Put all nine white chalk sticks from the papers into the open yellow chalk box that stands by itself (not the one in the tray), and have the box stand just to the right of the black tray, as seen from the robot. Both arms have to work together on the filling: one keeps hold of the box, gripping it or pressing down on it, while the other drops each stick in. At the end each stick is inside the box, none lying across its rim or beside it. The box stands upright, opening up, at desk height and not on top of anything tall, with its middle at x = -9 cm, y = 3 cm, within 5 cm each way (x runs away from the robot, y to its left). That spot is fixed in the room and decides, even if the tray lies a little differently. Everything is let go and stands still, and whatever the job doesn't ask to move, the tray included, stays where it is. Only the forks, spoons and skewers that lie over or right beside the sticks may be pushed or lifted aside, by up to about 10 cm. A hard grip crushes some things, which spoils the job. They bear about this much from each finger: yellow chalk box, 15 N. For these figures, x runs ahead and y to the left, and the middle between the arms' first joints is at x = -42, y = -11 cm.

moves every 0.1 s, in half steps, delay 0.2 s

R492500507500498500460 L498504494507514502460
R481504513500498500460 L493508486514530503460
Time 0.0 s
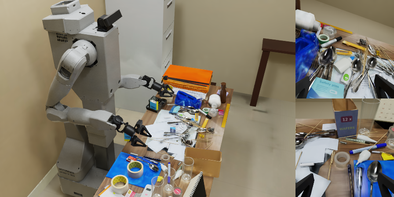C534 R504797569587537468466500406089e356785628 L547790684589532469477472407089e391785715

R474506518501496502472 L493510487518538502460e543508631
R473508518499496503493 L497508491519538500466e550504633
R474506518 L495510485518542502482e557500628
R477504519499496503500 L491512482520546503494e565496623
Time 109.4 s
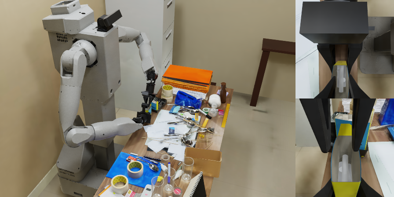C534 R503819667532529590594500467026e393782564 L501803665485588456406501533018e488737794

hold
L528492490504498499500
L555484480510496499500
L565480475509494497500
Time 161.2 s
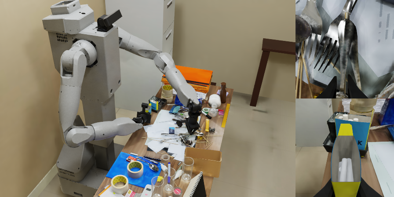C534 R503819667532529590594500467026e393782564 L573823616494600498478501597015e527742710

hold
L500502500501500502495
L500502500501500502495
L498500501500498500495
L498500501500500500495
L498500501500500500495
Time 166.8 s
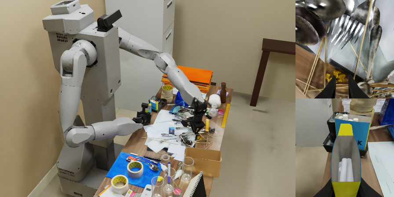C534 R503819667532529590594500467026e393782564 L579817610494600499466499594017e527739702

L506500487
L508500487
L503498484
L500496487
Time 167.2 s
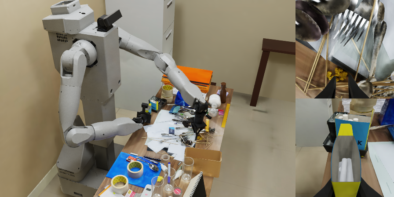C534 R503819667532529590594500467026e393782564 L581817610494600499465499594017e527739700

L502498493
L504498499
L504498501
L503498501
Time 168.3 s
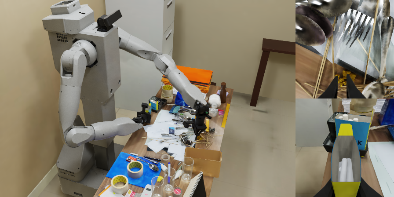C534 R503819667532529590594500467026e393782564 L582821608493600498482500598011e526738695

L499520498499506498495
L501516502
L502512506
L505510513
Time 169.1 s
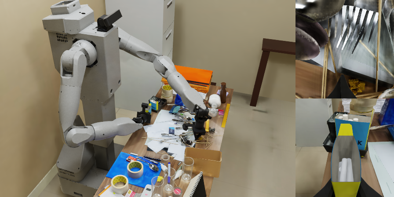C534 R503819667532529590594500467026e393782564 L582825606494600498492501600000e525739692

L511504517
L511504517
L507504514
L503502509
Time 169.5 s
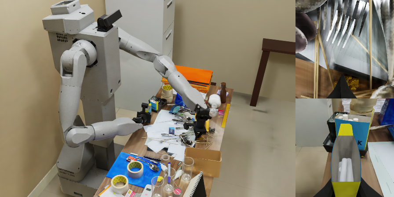C534 R503819667532529590594500467026e393782564 L584825609493600499492501600000e526739693

L502502506
L499502503
L499504503
L499504503
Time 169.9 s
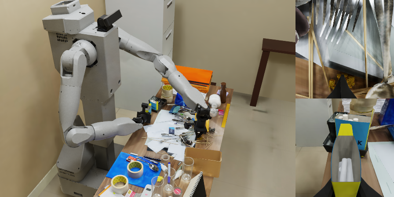C534 R503819667532529590594500467026e393782564 L584825610493600499491500600000e526739693

hold
L498498494500506500500
L498496488500510500500
L498496484499510498500
L500498483499508498500
L496496476500510500500
L494498477500510500500
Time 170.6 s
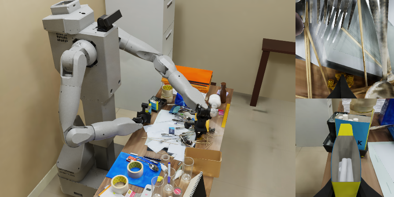C534 R503819667532529590594500467026e393782564 L585826610493600499496500600000e526739692

L496498484499508498500
L499500492
hold
hold
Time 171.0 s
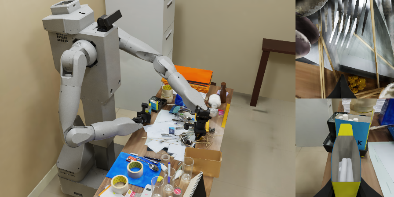C534 R503819667532529590594500467026e393782564 L583825606493600499502501600000e525738689

hold
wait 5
L502502499
L503506501
L501508502
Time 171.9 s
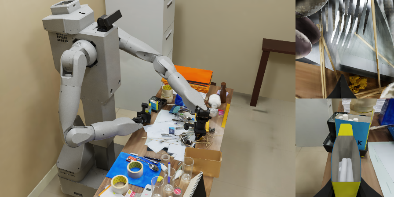C534 R503819667532529590594500467026e393782564 L584825606493600499502501600000e525738689

L498508501
L502506506
L507504513
L511504517
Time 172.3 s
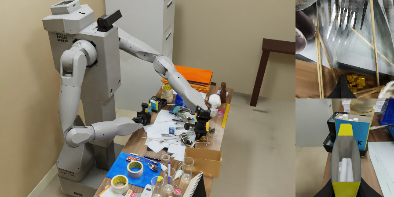C534 R503819667532529590594500467026e393782564 L585826607494600499502501600000e525738689

L508504516
L509504518
L512504521
L509504520
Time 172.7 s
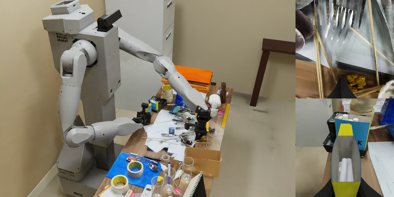C534 R503819667532529590594500467026e393782564 L585826607494600498503502600000e525738689

L508504516
L505504513
L503504508
L500504506
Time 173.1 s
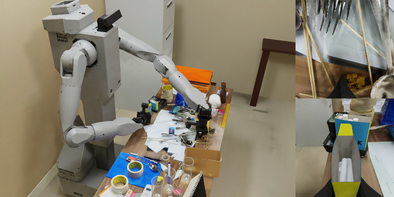C534 R503819667532529590594500467026e393782564 L587826610494600498502502600000e526738691

L499504504
L499504504
L499504504
L499504504
L499504503
L499504503
L499504503
L499504503
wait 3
L497486499
L495470498
L503452501
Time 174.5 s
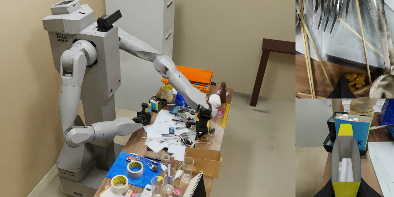C534 R503819667532529590594500467026e393782564 L587826610494600499503502600000e526738691

L511436502
L531440521
L548452540
L546470545
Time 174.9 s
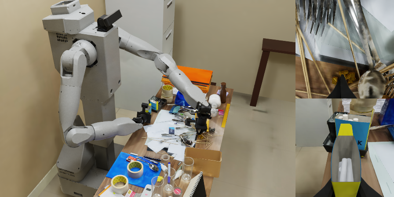C534 R503819667532529590594500467026e393782564 L587821613493600501504499600000e528736696

L544482550
L541488549
L544488550
L530488530
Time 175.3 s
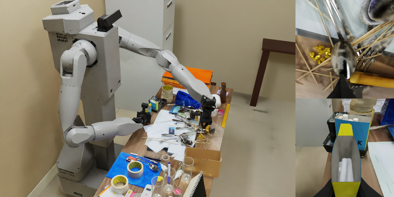C534 R503819667532529590594500467026e393782564 L596817625494600501502499600000e530734703

L530488523
L529490521
L530492523
L522490515
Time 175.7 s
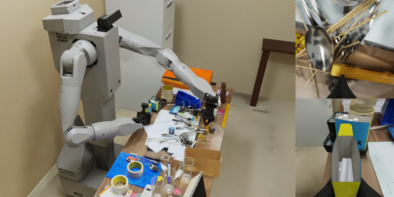C534 R503819667532529590594500467026e393782564 L601817632493600500502500600000e531733706

L521488512
L517488507e508482499
L514488503e508482497
L515484501
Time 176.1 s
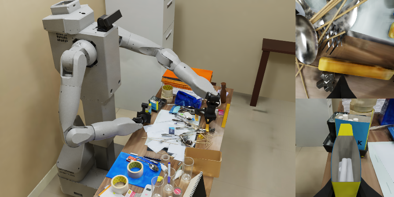C534 R503819667532529590594500467026e393782564 L605819638494600501503499600000e531733707

L515484499
L515486499
L513488500
L509488495
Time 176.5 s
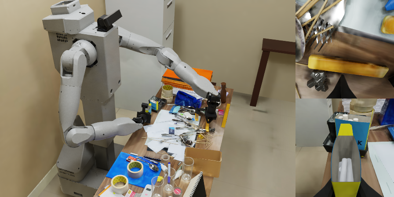C534 R503819667532529590594500467026e393782564 L606819641494600501503499600000e532732707

L505488490
L504486488
L504486488
L503488490
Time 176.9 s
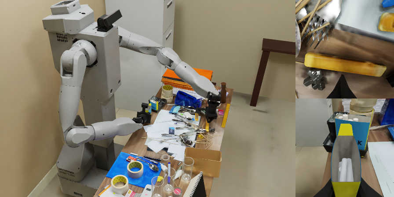C534 R503819667532529590594500467026e393782564 L607819641493600501502500600000e532731708

L502492493
L501496496
hold
hold
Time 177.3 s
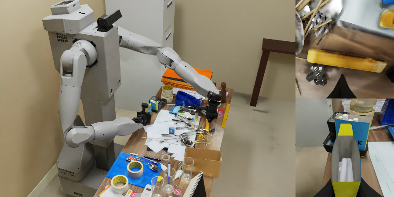C534 R503819667532529590594500467026e393782564 L608818641494600500502500600000e532731706

hold
L511512494
L521522486
L518532485
L502536476
L493526481
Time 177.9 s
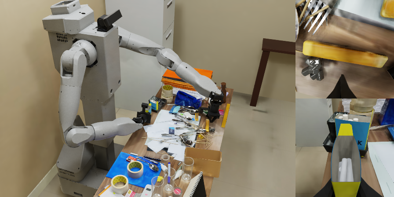C534 R503819667532529590594500467026e393782564 L612820641494600499501501600000e531731702

L490524495
L492520501
L495516515
L488514515
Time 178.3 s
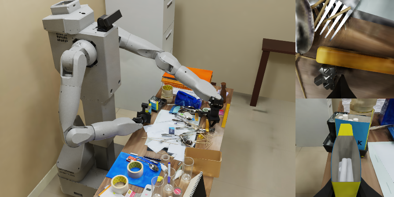C534 R503819667532529590594500467026e393782564 L611824636494600498503502600000e529733694

L483510511
L483508512
L487506511
L487506511
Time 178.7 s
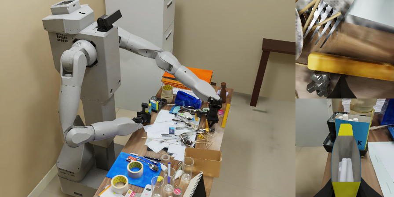C534 R503819667532529590594500467026e393782564 L609825638495600499503501600000e529734698

L483506511
L486508509
L492508507
L496508506
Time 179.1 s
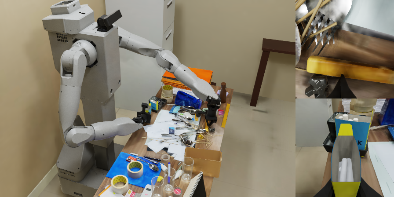C534 R503819667532529590594500467026e393782564 L607825639495600499503501600000e530734703

L495508504
L496508506
L496508506
L497506503
L497504503
L496504501
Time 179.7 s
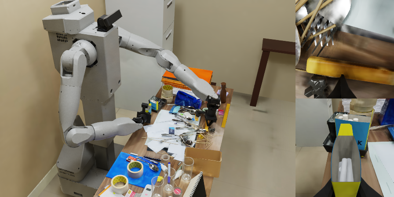C534 R503819667532529590594500467026e393782564 L607825639494600499503501600000e530734704

L499504503
L499504503
L498504501
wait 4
L496504501
L492506503
L488504502
L485504505
L487504505
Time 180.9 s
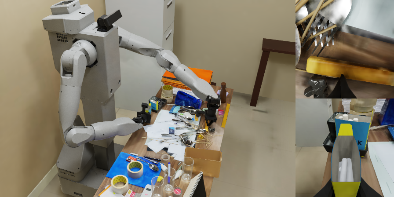C534 R503819667532529590594500467026e393782564 L606825639495600499502502600000e530734705

L493506505
L494504502
L494504502
L494504502
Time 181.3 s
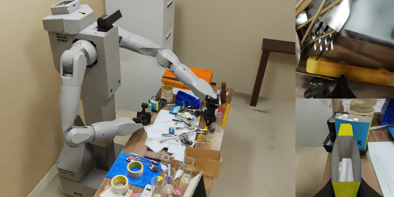C534 R503819667532529590594500467026e393782564 L605825639495600499502502600000e531734707

L495504504
L497504503
L496504501
L496504501
L496504501
L499504503
L499504503
L496504501
L496504501
L496504501
L499504503
L498504501
R500500500500500500520 L496486501
R501500502500500500520 L496468501
R500500500500500500513 L498440505
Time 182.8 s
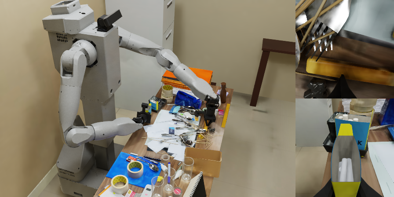C534 R503819667532529590594500467032e393782564 L604825640494600499502501600000e531734709

L505414507
L512406504
R490468472 L511388519496498495500
R480436444 L497380533496498495500
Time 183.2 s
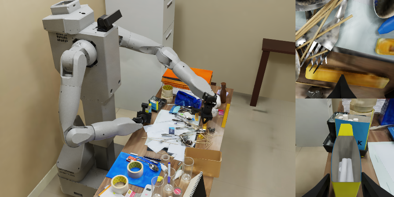C534 R503819667532529590594500467044e392781563 L599818643491600502504499600000e532731718

R472416423 L481388554496498495500
R475422413 L480402575498498494500
R479456448 L495434551
R484488485 L509458520
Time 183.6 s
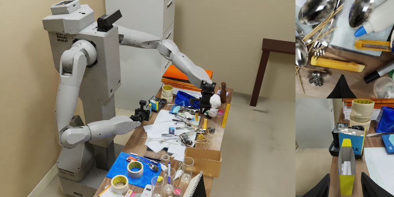C534 R500804656533529590594499466044e389777556 L593801652492600501503499600000e533725732

R493504505 L515474495
R494504508 L508476476494502496500
R499502503 L510476480496502495500
R500502500 L513476489
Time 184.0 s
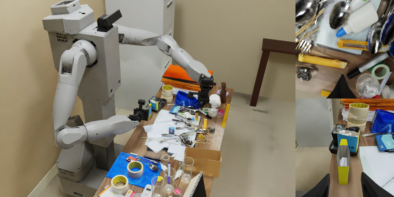C534 R499802653533529590594498466044e387773551 L594799657492600501502499600000e533722740

L510482492
L509486495
L506492498
hold
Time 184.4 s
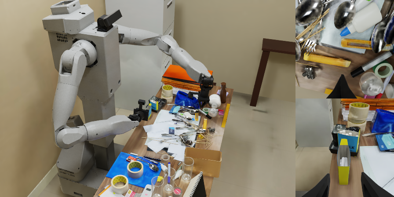C534 R499802653532529590594498466044e387773551 L594797655493600500502500600000e533722739

hold
hold
hold
hold
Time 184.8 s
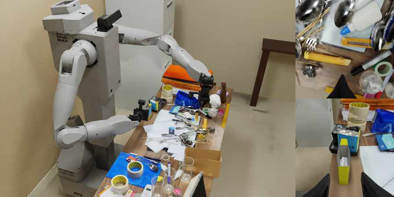C534 R499802653532529590594499466044e387773551 L594797655493600500502500600000e533722739

hold
hold
hold
hold
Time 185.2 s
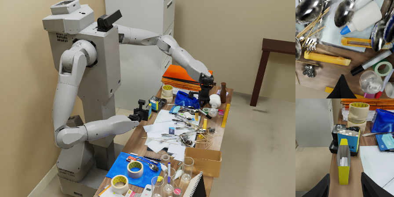C534 R499802653532529590594499466044e387773551 L594797655494600500502500600000e533722739

hold
hold
hold
hold
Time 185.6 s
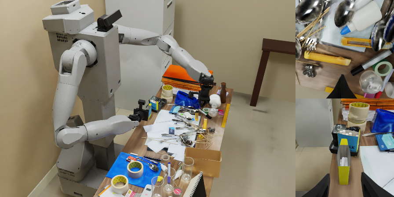C534 R499802653532529590594499466044e387773551 L594797655494600500502500600000e533722739

done
